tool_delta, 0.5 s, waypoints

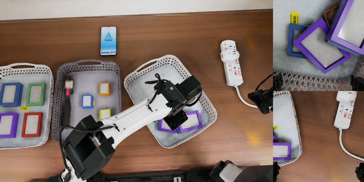R 391 644 241, -25 82 52, 95 11 28, 88. L 111 794 219, 11 99 10, 61 1 -79, 77. Camera 905, 0 93 36, 100 1 0

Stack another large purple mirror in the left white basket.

R500500500500500500500 L528552527504503550501
